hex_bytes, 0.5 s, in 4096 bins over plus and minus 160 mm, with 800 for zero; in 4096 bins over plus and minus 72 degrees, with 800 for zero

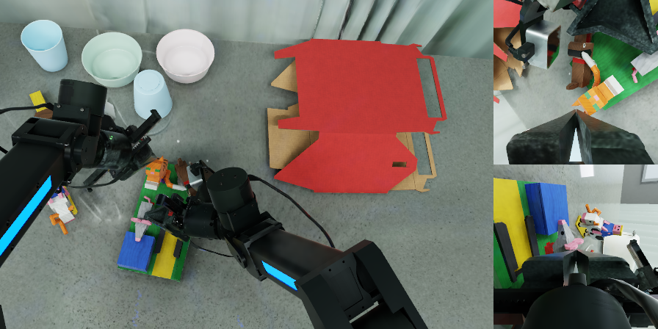R -101 771 236, -86 48 20, -46 -88 11, 0. L -102 725 329, 48 82 31, -68 58 -46, 0. Camera 853, 8 91 40, 100 -8 0

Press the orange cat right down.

800800800800800800FFF7FD83884E800800800FFF
